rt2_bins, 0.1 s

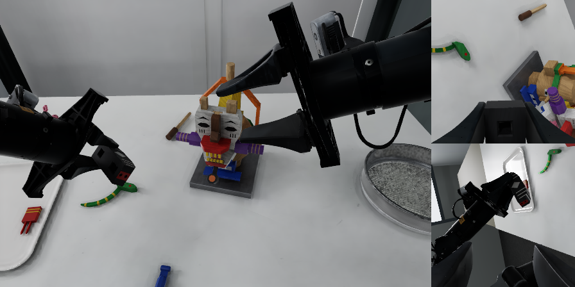R 260 -49 293, 22 87 -44, -22 -40 -89, 50. L 340 158 166, 57 -35 -74, 49 -58 65, 32. Camera -2 -21 470, 76 1 -65, 0 -100 -1

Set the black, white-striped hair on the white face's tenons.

0 129 134 123 134 133 129 127 123 121 131 119 125 132 255
